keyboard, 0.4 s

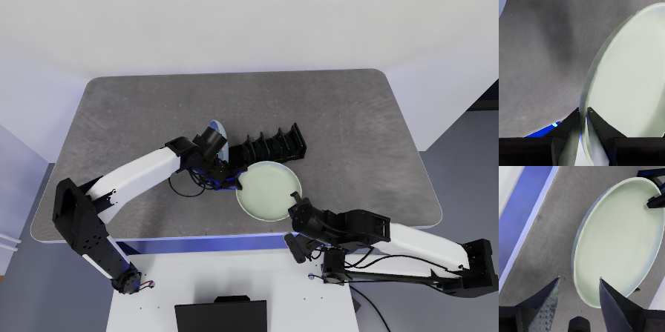R 120 693 251, -32 80 51, -44 -60 67, 36. L -37 728 352, 56 83 -4, 83 -56 -4, 6. Camera 870, 0 86 51, 100 0 0

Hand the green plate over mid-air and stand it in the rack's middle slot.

R> a9 f26 w13 i1 j1 L> x6
